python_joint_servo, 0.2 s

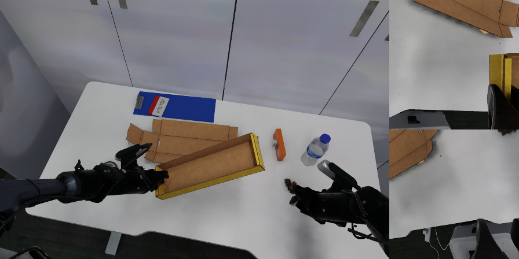R joints 1 80 -39 29 39 0, 269 -235 260, 25 30 -92, -28 -89 -37, 30. L joints -27 90 -31 -80 7 31, 278 138 210, 40 -37 -83, 26 -83 50, 8. Camera 17 -16 958, 51 10 -85, 19 -98 0
right.servo_j([0.014, 1.396, -0.682, 0.499, 0.680, 0.002])
right.gripper.move(0.030)
left.servo_j([-0.466, 1.577, -0.540, -1.398, 0.129, 0.544])
left.gripper.move(0.008)

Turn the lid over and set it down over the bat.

right.servo_j([-0.007, 1.215, -0.649, 0.647, 0.699, -0.176])
right.gripper.move(0.034)
left.servo_j([-0.392, 1.389, -0.517, -1.459, 0.266, 0.499])
left.gripper.move(0.000)
